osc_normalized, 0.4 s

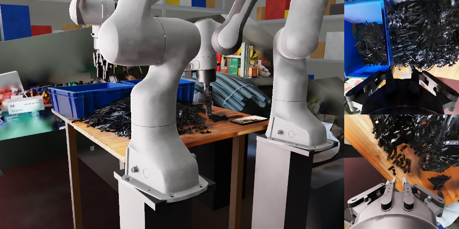R 240 -119 88, -6 -7 -100, 76 -65 0, 22. L 626 145 205, 11 2 -99, -99 -10 -11, 44. Camera -635 662 337, 80 -56 -23, -57 -82 0

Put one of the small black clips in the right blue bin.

[-0.084, 0.080, -0.068, -0.016, 0.003, 0.052, 0.48, -0.512, 0.379, 0.178, -0.010, 0.134, -0.034, -1.00]
